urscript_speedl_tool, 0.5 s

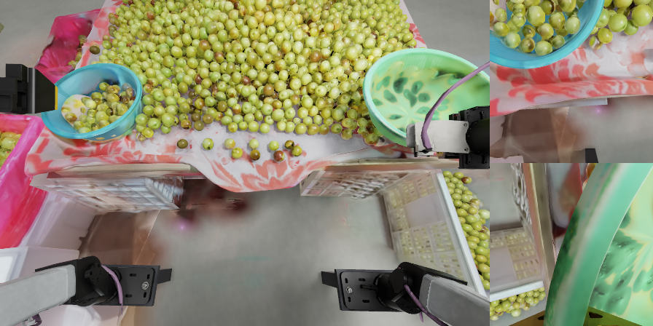R 394 371 213, 14 91 38, 1 -38 92, 8. L -353 253 226, -1 90 43, 100 2 -1, 94. Camera 923, 0 91 42, 100 1 0

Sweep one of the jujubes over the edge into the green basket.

speedl(in_tool([0.093, -0.047, -0.028, -0.01, 0.14, -0.20]), a=5) # right
rq_move(255) # right
speedl(in_tool([0.000, 0.000, 0.000, 0.00, 0.00, 0.00]), a=5) # left
rq_move(0) # left
